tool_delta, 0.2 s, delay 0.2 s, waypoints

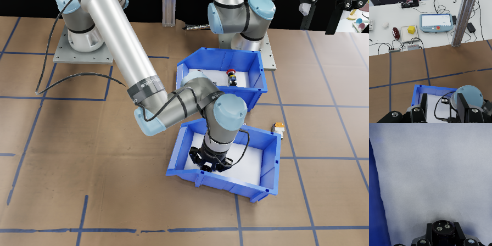R 123 756 260, -4 99 -13, 95 0 -32, 29. L 240 247 336, -12 76 -63, -99 -2 17, 41. Camera 805, 6 87 50, 100 -7 0

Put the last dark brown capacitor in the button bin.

R500500423500501499472 L500500500500498500499
